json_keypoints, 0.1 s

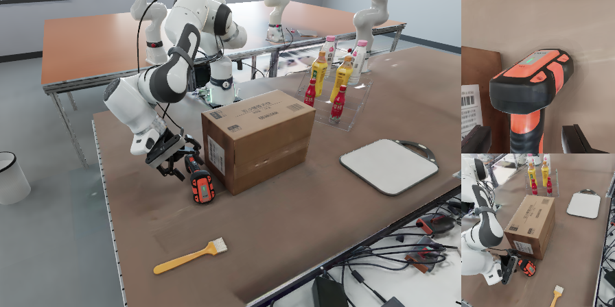R 557 -401 80, 17 48 -86, -6 -87 -49, 64. Camera 1206 -612 665, -70 38 -61, 48 87 0
{"arm": {"points": [537.1, -458.9, 183.7, 559.7, -365.0, 101.1, 555.1, -437.5, 59.7]}}

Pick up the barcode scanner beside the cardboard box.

{"arm": {"points": [530.2, -481.5, 224.0, 552.4, -387.5, 141.5, 547.7, -459.9, 100.1]}}
